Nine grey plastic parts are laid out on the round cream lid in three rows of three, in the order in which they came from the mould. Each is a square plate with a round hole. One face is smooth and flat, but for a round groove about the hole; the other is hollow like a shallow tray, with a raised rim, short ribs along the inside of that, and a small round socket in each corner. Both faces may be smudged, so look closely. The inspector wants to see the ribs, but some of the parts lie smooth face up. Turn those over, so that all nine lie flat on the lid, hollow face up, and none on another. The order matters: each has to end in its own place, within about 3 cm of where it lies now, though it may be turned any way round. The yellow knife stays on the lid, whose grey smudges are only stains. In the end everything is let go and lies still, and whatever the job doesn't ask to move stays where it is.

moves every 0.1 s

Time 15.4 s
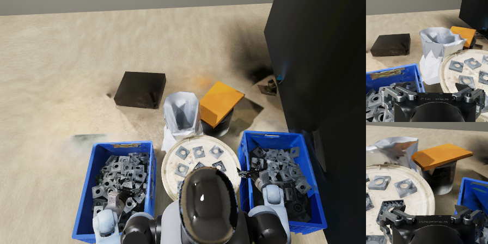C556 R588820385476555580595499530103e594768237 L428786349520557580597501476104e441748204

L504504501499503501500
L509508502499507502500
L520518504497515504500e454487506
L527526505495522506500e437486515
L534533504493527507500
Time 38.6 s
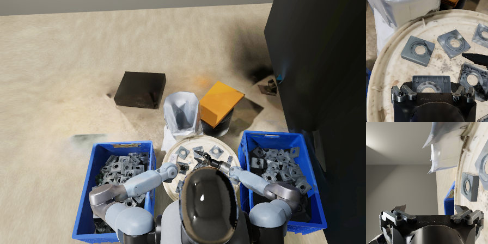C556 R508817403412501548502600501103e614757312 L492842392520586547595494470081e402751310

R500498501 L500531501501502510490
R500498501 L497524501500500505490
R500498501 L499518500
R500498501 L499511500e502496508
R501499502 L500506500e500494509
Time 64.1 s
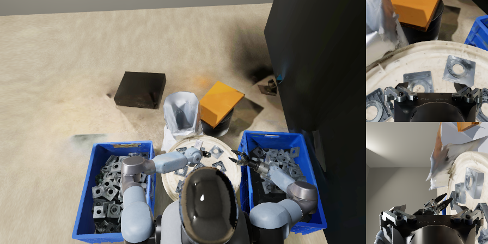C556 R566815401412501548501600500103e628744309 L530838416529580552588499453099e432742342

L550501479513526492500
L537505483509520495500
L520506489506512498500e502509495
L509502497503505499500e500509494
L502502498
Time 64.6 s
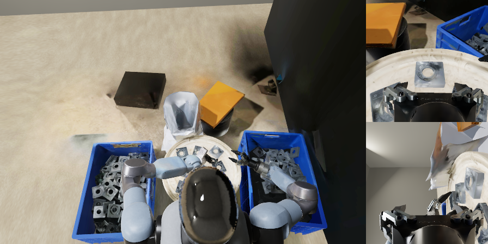C556 R566815401412501548501600500103e628744309 L543839410548571552573500432100e433744341

hold
hold
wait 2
L505511507
L511521514
L515528518
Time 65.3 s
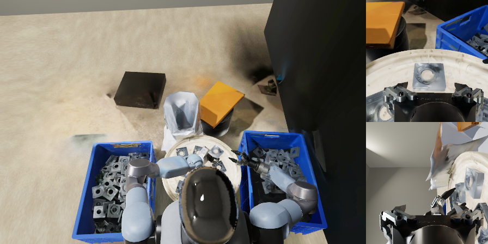C556 R566815401412501548501600500103e628744309 L547843414548571552573500432100e438746341

L514530521
L508522516e526514495
L501514510e513511494
Re501496505 L498507504500499500460
Re501496505 L501502501500500500460
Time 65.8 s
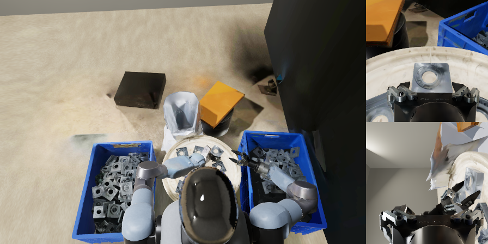C556 R566815401412501548501600500103e628744310 L551851419547571552573501432087e448751340

L501500500500500500460
R500498501 L500500500500500500460
R500498501 L500500500500500500460
L500500500500500500460
L500492500
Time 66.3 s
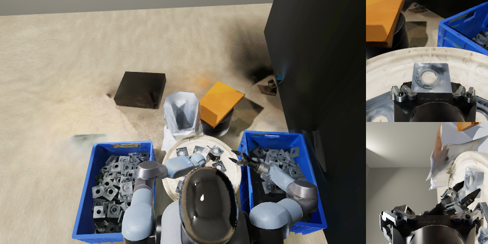C556 R566815401412501548501600500103e628743311 L551851419547571552573501432082e447751340

L500485500
L500468501500500498490
L500457502500499497490
L499454499497496491490
L500457494495495484490e468506485
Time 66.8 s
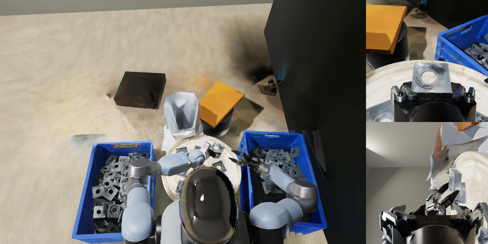C556 R566815401412501548501600500103e628743311 L550835418552569551575492435082e438748339

L494470491492491477490e465518472
L493482486489488471490
Re500496506 L491490484488488469490
Re499496507 L490492486488488470490
L489492487488487470490
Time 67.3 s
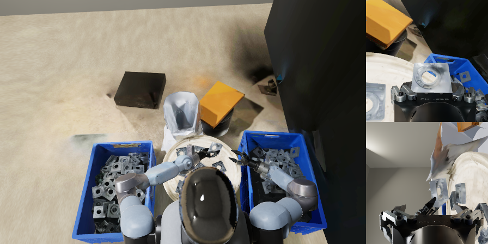C556 R566815401412501548501600500103e628742312 L547826413570549552571448454082e425757326

L490491487489487470490e492528455
R494501501 L489493486488487470490e497529454
R489501502 L488494487488486469490
R473502504 L486494488488486470490
R461502506 L487496487488487471490
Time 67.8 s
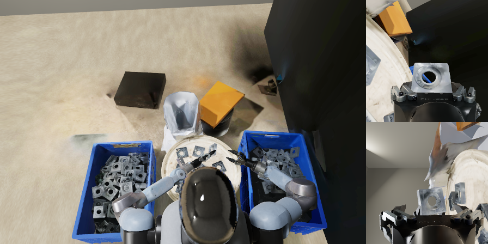C556 R562816402413502549503600500103e627743313 L543820407576519562537409482082e423769305

R454502506 L490494488489488472490
R455502506 L490495489490489474490e517519463
R467501504 L493498492493492482490e514514472
R478499502 L494501495494495489490
R492500502 L496499499497497495490
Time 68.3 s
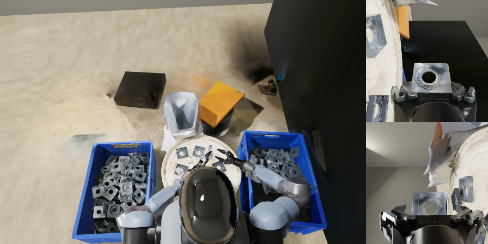C556 R544817405412501548502600500103e623746315 L539817402569501572502400500082e429776291

R496499501 L499498500
L501498500
hold
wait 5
R493500503
R486500506
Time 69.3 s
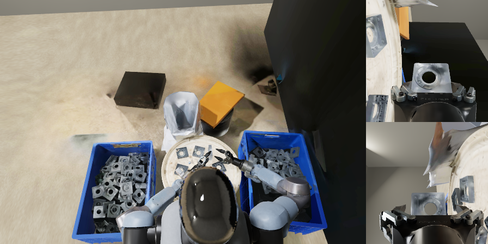C556 R543817405412501548502600500103e623746315 L539817402568501573500400501082e429777290

R481499509
R481500510
R488500507
R495500504
R500501502501501499460
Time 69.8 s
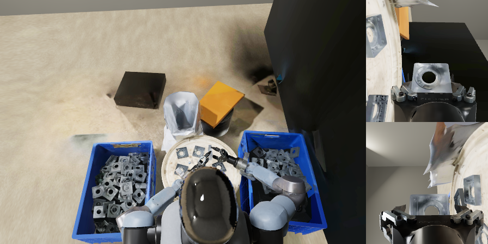C556 R535817409412501548501600501098e620748318 L539817402568501573500400501082e429777290

R500501501501501500460
R500500500500500500460
R500501499499500500460
R500501499500500500460
R500501499500500500460
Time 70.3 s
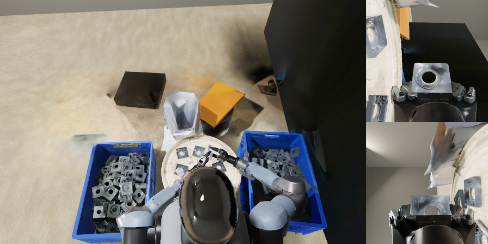C556 R535817409413501549502600501081e620748318 L538817402568501573500400501082e429777290

L501499500501501500523
L501499500501501500523
L501500500500500500520
L500502500500500500507
L499502500
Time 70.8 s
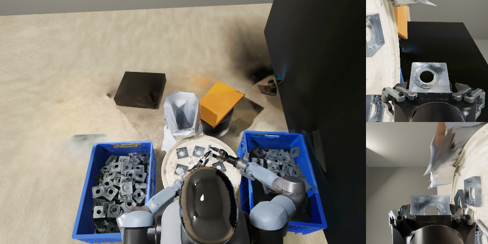C556 R535817409413501549502600501081e620748318 L539816402569499573499400500103e430777290

L499503500
L499503500
L499503500
R501501501500500498490 L492503493
R502502501501499496490 L485502486
R504503505503497488490 L463501472
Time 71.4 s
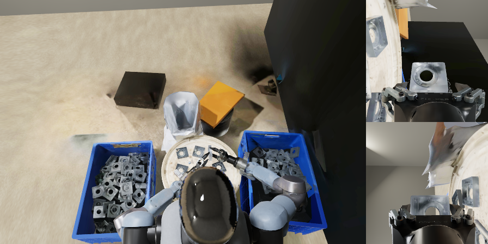C556 R536819409412506548507600502081e621746318 L534816398569499572500400499103e425775287

R507506508504497481490 L445498463
R509504512506496475490 L431497467
R507506510507494472490 L430494474
R506503512507494471490 L426491481e461472467
R506504511507494471490 L425493482e465471467
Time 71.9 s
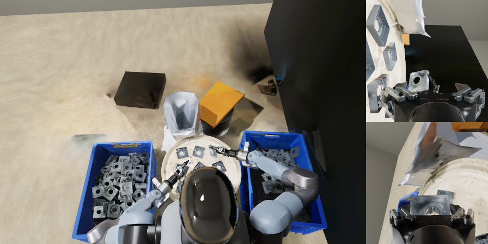C556 R541825415421544543554583513081e628733321 L500813384569499572499400500103e403763272

R505504510507494471490 L424493483
R505505511507494471490 L424494483
R505504511507493471490 L429495483
R506505511507494471490 L434497484e479471483
R504512510506494471490e489498515 L452499489e488481486
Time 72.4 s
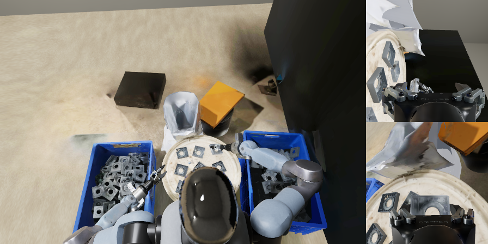C556 R547830422451575544587540528081e628725327 L466810376569499572499400499103e389748263

R503520508506493471490e483505518 L468500494
R503527509505494474490 L486500497
R505533508505495476490 L493501499
R506533506503497483490 L498501500
R505531502501498490490 L498501500
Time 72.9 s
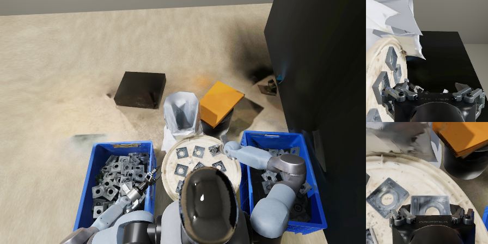C556 R548844425479585548593502538081e617729336 L461810375569499573500400500103e387745262

R507524502501500495490 L498501500
R504517501 L498501500
R503509500 L498501500
R502505500
R501503500
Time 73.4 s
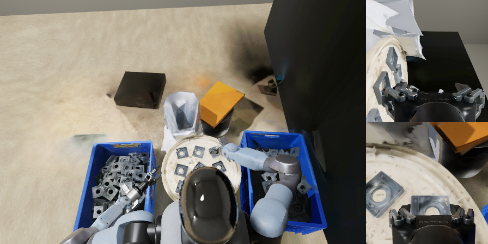C556 R549849426481585549593499538081e614732337 L461810375569500573500400500103e387745262

R501502499
R502502498
R502502498
R502502498
R502502498
R502502498
R501502498
R501502498
R501502498
R501502498
R501502498
R501502498499500499516
R501502498499500499516
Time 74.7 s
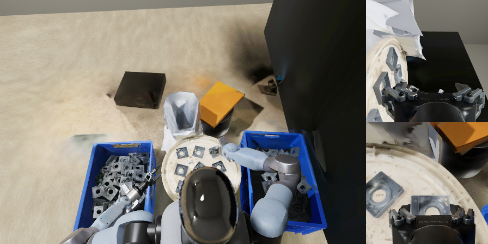C556 R549850426482586548593499538086e614733337 L460810375569500573500400500103e387745262

R501502498500500500514
R499498502501500501505
R500498502
R500497503
R500497503
R501491499
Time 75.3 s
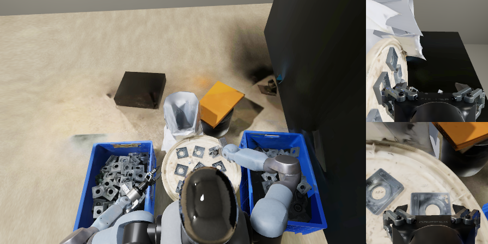C556 R550851425482586548593499538096e615732336 L460810375569500573500400500103e387745262

R502485496
R505471488
R506460482
R513459474503497502500
R516464467505494503500
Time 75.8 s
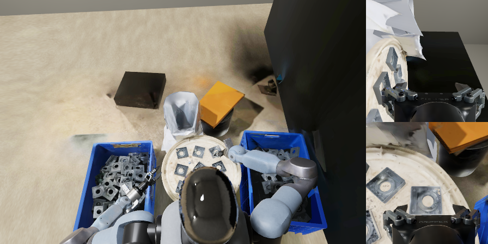C556 R557837415481584550592498539096e628724327 L460810375569500573500400500103e387745262

R527473457506492504500
R530476452507490506500
R536478448508491506500
R536479446508491505500e532472436
R532480450507491505500e523473441
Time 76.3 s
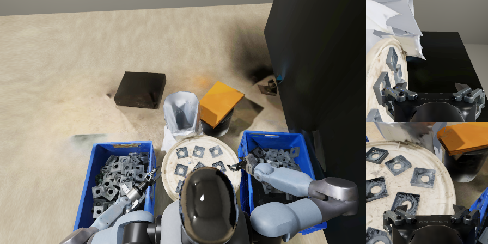C556 R575826390465575557584498554096e646710300 L460810375569500573500400500103e387745262

R531481456506492505500
R522485471505495503500
R515492481503497502500
R502494492502498502500
R502497499
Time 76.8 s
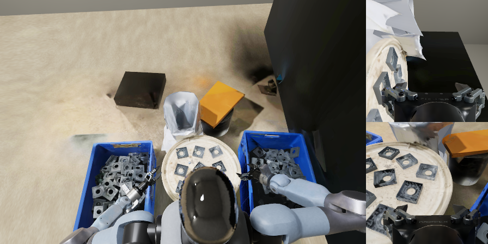C556 R583821378458570558580499560096e650701286 L460810375569500573500400500103e387745262

R499497503
R499497503
R499497503
R499497503
R499497502
R499498502
R499499502
R500499502
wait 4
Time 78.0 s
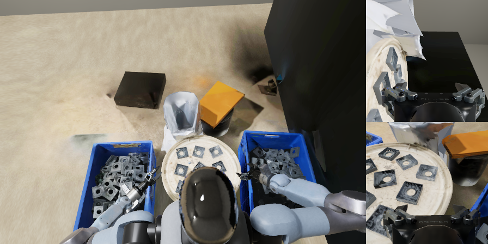C556 R583821379458569558580499560096e650701286 L460810375569500573500400500103e387745262

hold
hold
hold
hold
hold
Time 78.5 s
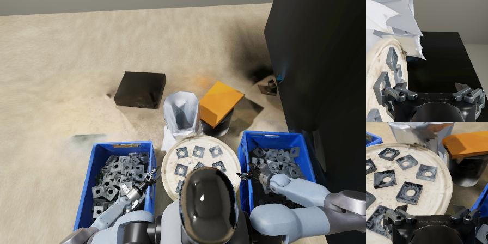C556 R583821379458569558580498560096e650701286 L460810375569500573500400500103e387745262

hold
hold
hold
hold
hold
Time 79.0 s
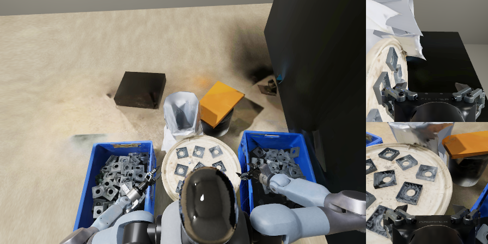C556 R583821379458569558580498560096e650701286 L460810375569500573500400500103e387745262

hold
hold
hold
hold
hold
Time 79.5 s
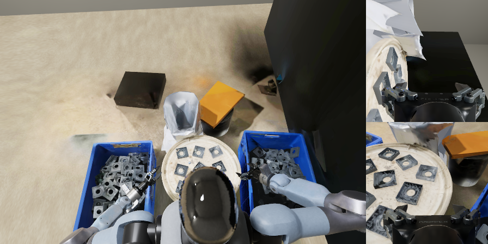C556 R583821379458569558580498560096e650701286 L460810375569500573500400500103e387745262

done
